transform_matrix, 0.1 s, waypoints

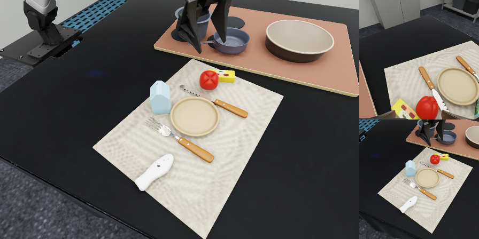R 601 23 119, 73 -48 -49, -57 -82 -5, 74. Camera 702 -392 374, -25 53 -81, 92 40 -2
matrix: 0.379 -0.566 0.732 0.601 -0.310 -0.823 -0.476 0.023 0.872 -0.046 -0.488 0.119; gripper: 0.074

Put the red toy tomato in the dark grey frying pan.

matrix: 0.340 -0.724 0.600 0.595 -0.372 -0.690 -0.621 0.020 0.864 -0.012 -0.504 0.085
